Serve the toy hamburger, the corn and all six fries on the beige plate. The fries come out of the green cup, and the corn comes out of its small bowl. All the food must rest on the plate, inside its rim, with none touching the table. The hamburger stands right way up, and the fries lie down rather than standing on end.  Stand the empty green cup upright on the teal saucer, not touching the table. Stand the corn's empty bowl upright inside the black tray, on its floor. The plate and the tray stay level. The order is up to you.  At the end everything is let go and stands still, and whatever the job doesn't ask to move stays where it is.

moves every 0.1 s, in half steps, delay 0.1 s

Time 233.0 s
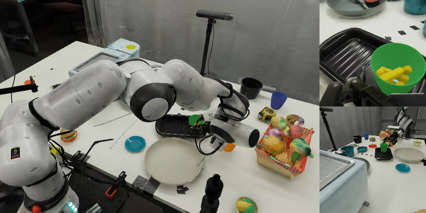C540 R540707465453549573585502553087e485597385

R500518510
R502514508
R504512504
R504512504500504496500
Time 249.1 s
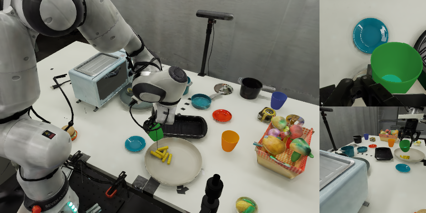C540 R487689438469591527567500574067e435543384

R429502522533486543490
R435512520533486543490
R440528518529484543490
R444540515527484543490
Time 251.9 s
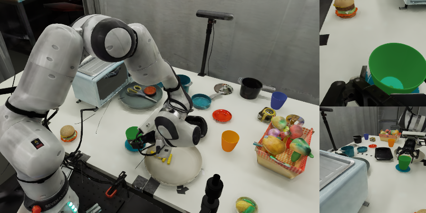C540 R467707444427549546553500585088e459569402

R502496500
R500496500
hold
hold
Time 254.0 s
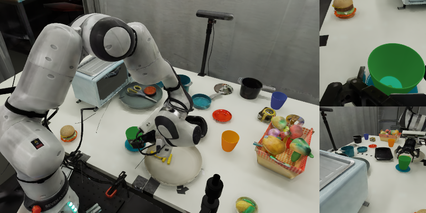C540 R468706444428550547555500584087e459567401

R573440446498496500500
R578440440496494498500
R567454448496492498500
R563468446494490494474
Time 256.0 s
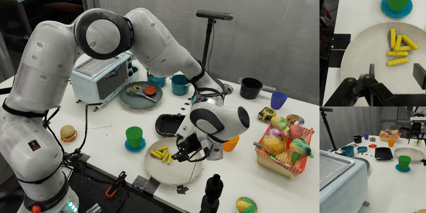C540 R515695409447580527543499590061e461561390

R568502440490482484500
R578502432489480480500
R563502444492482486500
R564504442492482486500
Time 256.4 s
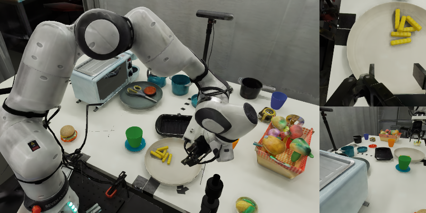C540 R525694401454587521539498592061e462561389

R570508438490482484500
R580508430489480480500
R562510442490482486500
R564510440490482486500
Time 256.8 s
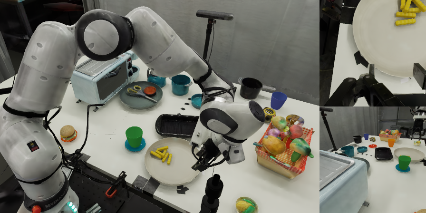C540 R534693394462591517535497594061e463561388

R572512438490482484500
R582512430489480480500
R564512442490482486500
R566512440490482486500
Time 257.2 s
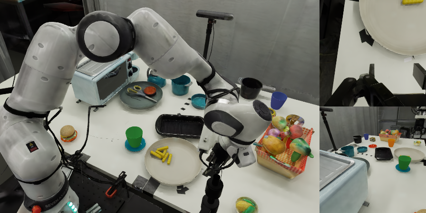C540 R543693387471595513531496595061e464561387

R572510438490480484500
R584510432487478480500
R566510442490482486500
R566512440490482486500
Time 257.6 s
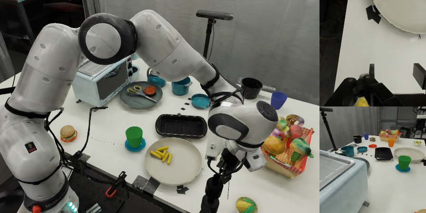C540 R553692380481598510527496596061e466562385

R572512438488480484500
R578512434488480482500
R565512444488482488500
R559512448490482490500
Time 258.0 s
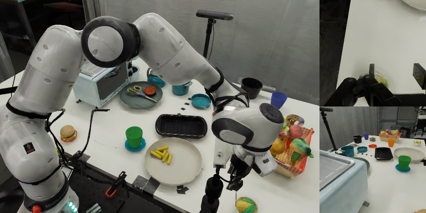C540 R561692374489599507524496597061e467563384

R555512455490482492500
R551512459490482492500
R545514463490484494500
R539514469492484494500
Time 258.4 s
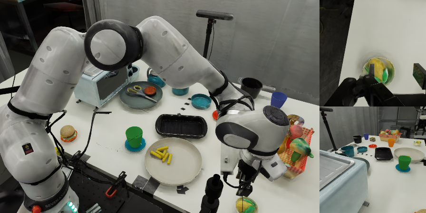C540 R567691368495600505521496598061e469565383

R535516473492486496500
R531516477492486498500
R529516479492486498500
R529516479494486498500
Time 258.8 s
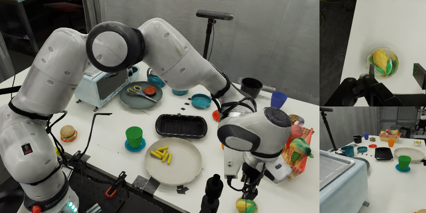C540 R571691365499600503519497598061e470566383

R529516479494486498500
R524516483494488500500
R520516487494488500500
R516516492494488502500
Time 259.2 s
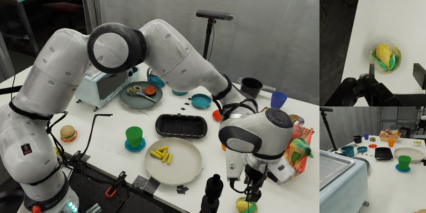C540 R573691364500600502518498598061e471566383

R514516494496488502500
R512516494496488502500
R512516494496488502500
R512516494496490502500
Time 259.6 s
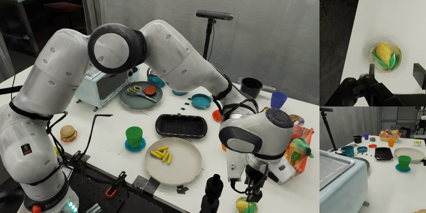C540 R573691363501600502517498599061e471567383

R508512496496494502500
R504506498
hold
R498496500
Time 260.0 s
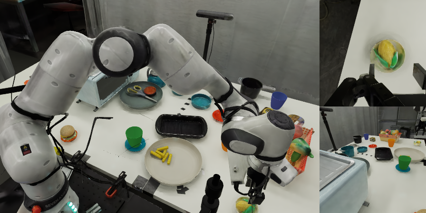C540 R575694363500600499513501599061e473569383

R496494500
R494496500
R494496502
R494496502
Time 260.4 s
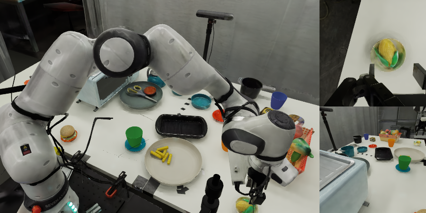C540 R575694362500600499513501599061e473569383

R494496502
R496496502
R496496502
R496496502
R498496502
R498496502
R496498500
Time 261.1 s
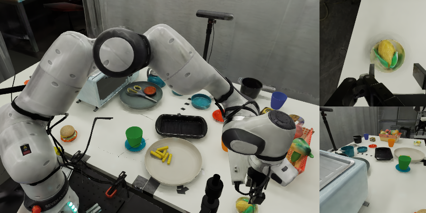C540 R575693363500600500513500599061e473569383

hold
hold
R496500498
hold
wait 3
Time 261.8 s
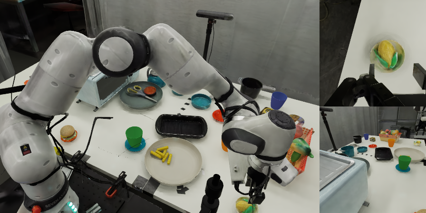C540 R574693363500600500513500599061e473569383

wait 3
R500512500500494500500
R500524498500488500500
R500548496500474500500
R504568492500464498500
R510562488498468498500
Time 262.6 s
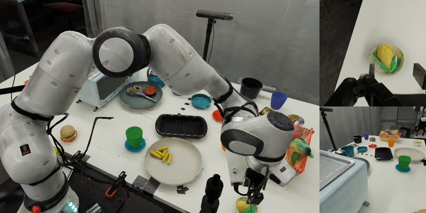C540 R573696363498600501506499600061e473569382

R512566486498472498500
R514562486498476496500
R518558490498478496500
R520552489498480496500
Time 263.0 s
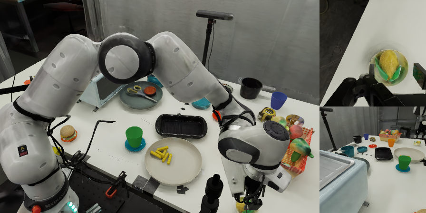C540 R571703362498600501495499600061e476572381

R520546491498486496500
R524542493498490496500
R524540493500492496500
R524538495500494496500
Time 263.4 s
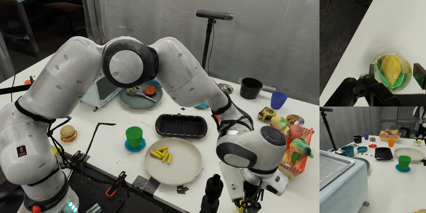C540 R571707362497600500491500600061e477574381

R524536493500494494500
R524534493500496494500
R524534495500496494500
R524530495
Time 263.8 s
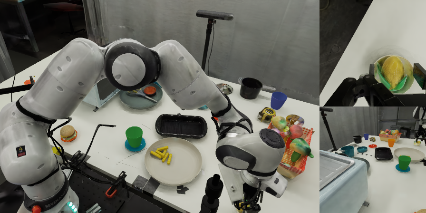C540 R571710362498600500490500600061e478575381

R524526497
R524524497
R524522497
R524520495
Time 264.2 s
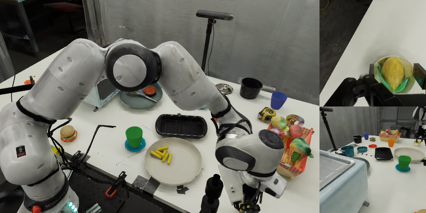C540 R571710362498600500490500599061e478576381

R524520495
R520520497
R514516500
R508510500
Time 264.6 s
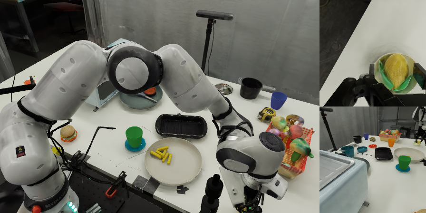C540 R573712361499600500489500599061e479578381

R504502502
R500496502
R498494502
R496496500
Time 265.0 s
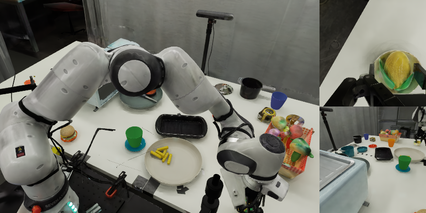C540 R574714361500600500488500599061e480579381

R496496500
R496496500
R496496500
R496496500
R496496500
R496496500
R496496500
R496496500
R496496500
R496496500
R494498500
R494498500
R494498500
R496500500
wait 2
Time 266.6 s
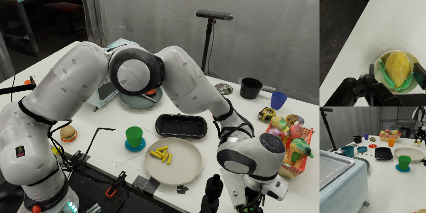C540 R574713361500600500489500599061e480579381

hold
R500500502500500502460
R500500502500500502460
R500500502500500502460
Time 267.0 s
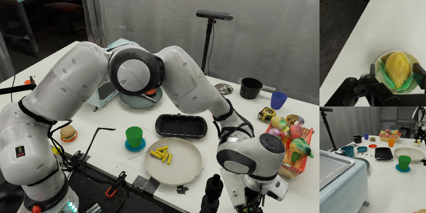C540 R574713361500600500489500599054e480579381

R502500500500500500460
R502500500498500500460
R502502500498500500460
R502502500498500500460
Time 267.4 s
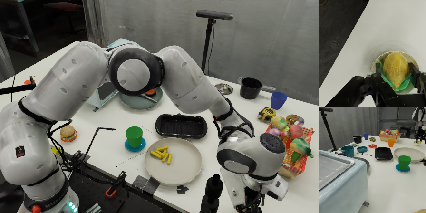C540 R574713361500600500489499599044e480578381

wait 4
R502492496
R502482496
R502456496
R500432498
R498410500
R496400502
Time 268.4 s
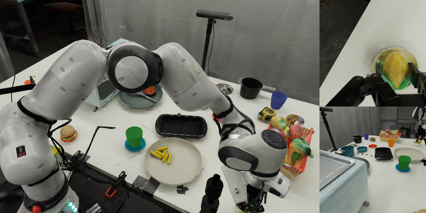C540 R575708361500600499488501599044e479577381

R490424500
R484454500
R482482498
R482496496
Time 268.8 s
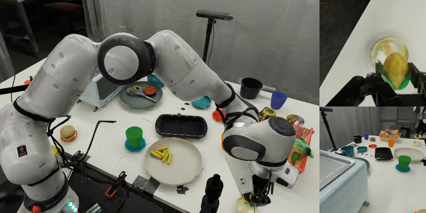C540 R576697362500600500488500599044e476571380

R484500496
R488498498
R492496498
R496494500
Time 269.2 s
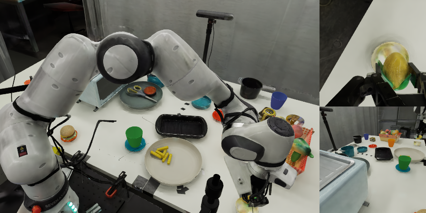C540 R574698361499600500488500599044e475570380

R498494500
R500496498
hold
hold
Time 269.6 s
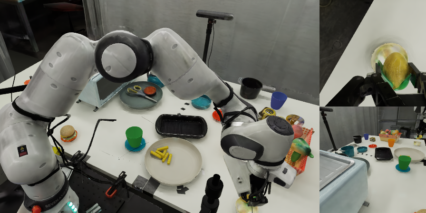C540 R574697361499600500489500599044e474570380

hold
hold
R504502500
R504502500
R504502500
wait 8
R488484516502490496490
R475464531502482492490
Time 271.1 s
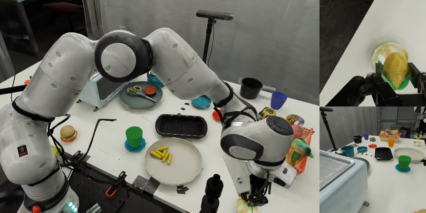C540 R574697361500600500489500599044e474569380

R453456553506472488490
R434450568508466488490
R424450572510466488490
R416462572512466488490
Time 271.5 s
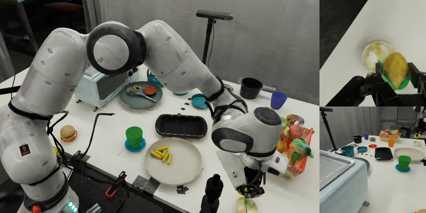C540 R570693370507600500475501597044e468563381

R414472570512466488490
R412480568512466488490
R429484548510476492490
R431484550512476492490
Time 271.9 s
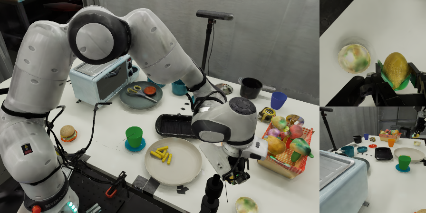C540 R560691380512599505460500592044e461555380

R433484556512474490490
R428486564514472488490
R441486550512478492490
R439486550512478492490
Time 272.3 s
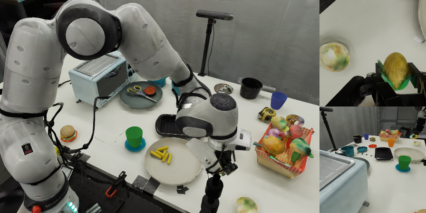C540 R552691390516598510448499586044e456551378

R439484550512476490490
R432486558512472488490
R445486541510478492490
R443488542510478492490
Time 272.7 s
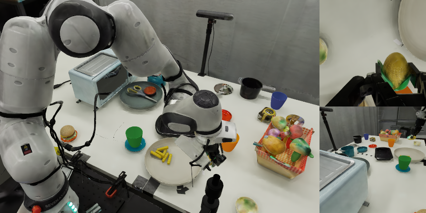C540 R543691399519597516438499578044e452548377

R443490546512476490490
R437494554512472488490
R433508556512468488490
R433518556512468488490
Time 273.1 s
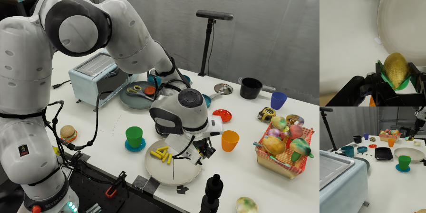C540 R535691408521595523428499569044e451547376

R439526550512468488490
R449540545512470490490
R457556543512470490490
R467566543512470492490
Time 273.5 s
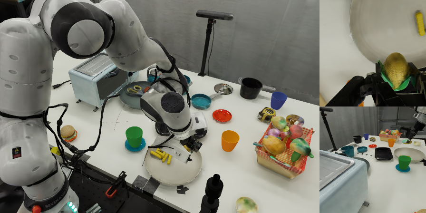C540 R525695416521593531418499558044e451547376

R483572538512476492490
R495572534510482494490
R503564532510488496490
R511550526510492496490
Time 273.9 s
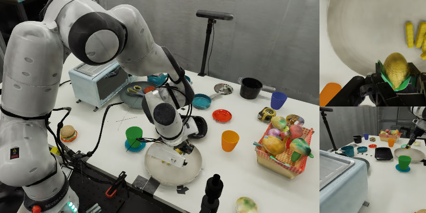C540 R518705420519591537411500546044e458552378

R515542520508496496490
R518534516506498496490
R518530514506500496490
R518526514506500496490
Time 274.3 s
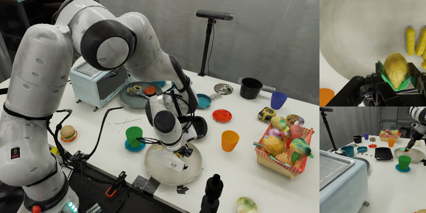C540 R518710421518590539410499544044e461556380

R516526512506500496490
R516520512506502496490
R516520510
R516520510
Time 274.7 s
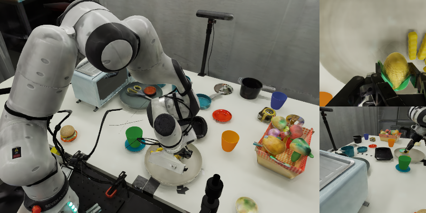C540 R518713421518590539410499544044e463558382

R516516510
R516512510e502512518
R518508510e500510516
R516504510
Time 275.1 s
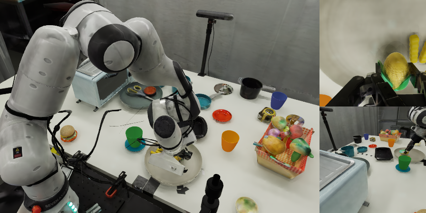C540 R518715421519590539410499544044e463559383

R516502512
R514502510
R514502508504502498517
R510504504502500498517
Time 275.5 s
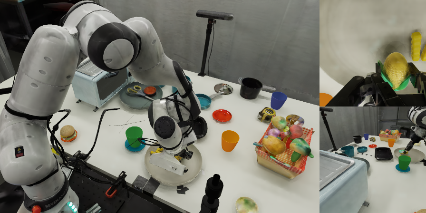C540 R520715422520589540411499545044e463559384

R506504502500500500517
R500502500500500500512
hold
hold
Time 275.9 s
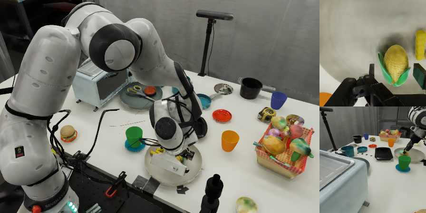C540 R520715423520589541411500545061e464560384

hold
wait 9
R496484492
R492470486
R491440470498498500500
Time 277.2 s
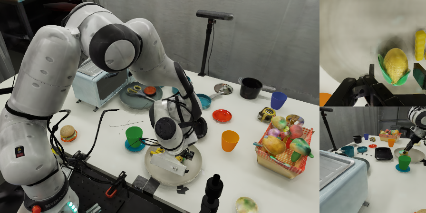C540 R520715422520589541411500545061e463559383

R493412456496498500500
R516392434486498498472
R536384419478498497472
R548408415476496497475
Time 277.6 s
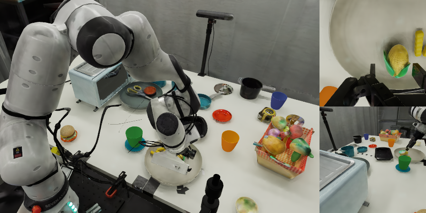C540 R522707416519591537409502542054e459554380

R550438419476496497484
R550466419478498497494
R532486437484500498500
R536494439482500496500
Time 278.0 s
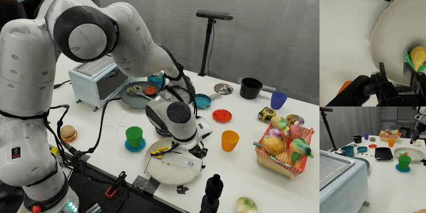C540 R531697403521594527408509538033e454548375

R544496439480498497500
R556496432478496495500
R547498449482498494500
R551502447482498494500
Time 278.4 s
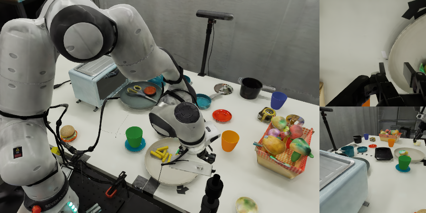C540 R537696394522596519407514535033e454548374

R559504444480496495500
R570506436478496495500
R561508452482498494500
R565510450482498494500
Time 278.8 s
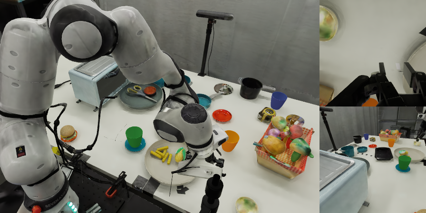C540 R544695384524596511407519531033e455550375

R567510446480496495500
R572508440480496495500
R563508452482498496500
R559510458484498496500
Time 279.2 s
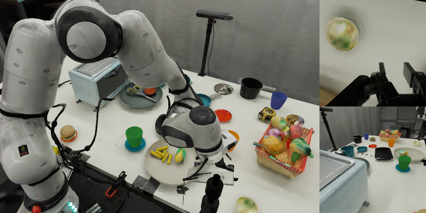C540 R551695375526596504407524526033e458552377

R551514467486498496500
R547514471488496496500
R543514473490498496500
R539512475490496496500
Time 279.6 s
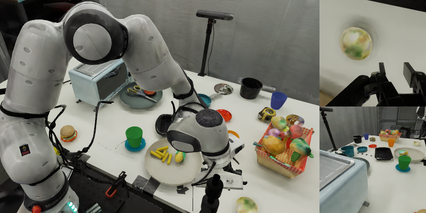C540 R555696371527596500407526524033e460554379

R537508479490496496500
R536508481490496496500
R534506481490496496500
R534506483492496496500
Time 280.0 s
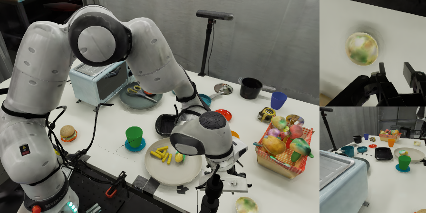C540 R558697367528596497407528523033e462556379

R532506483492496496500
R528506487492496496500
R524504491494496498500
R522504495494496498500
